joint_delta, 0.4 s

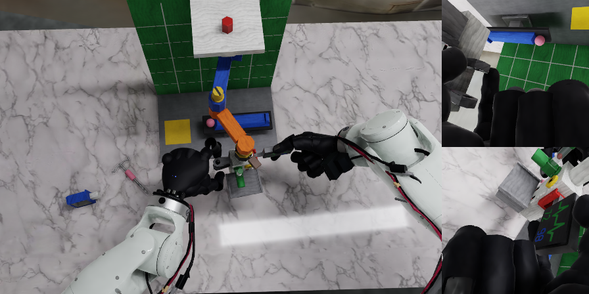R joints -41 -31 24 -90 58 48 28, 428 -147 198, -1 100 -1, -6 1 100, 41, tips -23 -128 201, -10 -177 195, -30 -137 94, -13 -136 82, 2 -128 80. L joints 85 -62 -40 -108 50 33 5, 418 -23 160, 15 -74 -65, 99 16 4, 27, tips -33 149 186, -22 174 181, -29 139 86, -18 136 76, 1 130 70. Camera 165 -24 1124, 29 0 -96, -2 -100 0

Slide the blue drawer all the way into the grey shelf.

R501500499500501500499459t500500500i500500500 L503513494485495500495506t499499500i499501501
